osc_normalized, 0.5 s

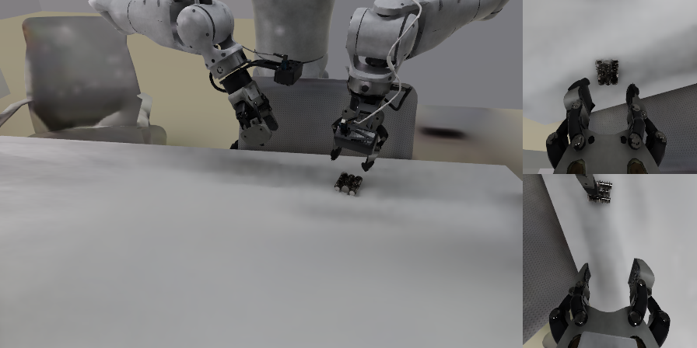R 370 -30 105, 16 54 -83, 96 -28 0, 72. L 392 149 68, 4 -3 -100, -40 -91 1, 59. Camera 992 -5 417, -83 -5 -55, -8 100 2

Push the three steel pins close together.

[0.000, 0.000, 0.000, 0.000, 0.000, 0.000, -0.21, -0.006, 0.003, 0.017, 0.003, 0.003, -0.003, 0.00]
